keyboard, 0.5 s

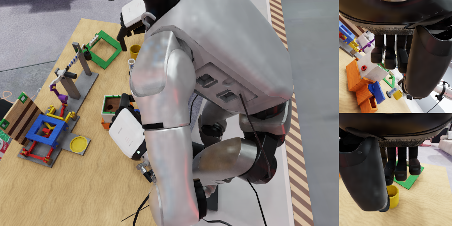R -113 642 630, -1 99 -17, -96 -5 -26, 64, tips 7 74 203, -10 191 197, -14 79 131, -32 79 122, -51 87 115. L -68 570 355, 42 18 89, 77 45 -46, 13, tips -57 -100 196, -69 -158 185, -50 -79 119, -66 -78 108, -83 -83 96. Camera 879, 0 87 49, 100 0 0

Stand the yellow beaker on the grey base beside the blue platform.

R> d1 r1 z8 L> a32 f4 s41 i4 q12 l15 x13
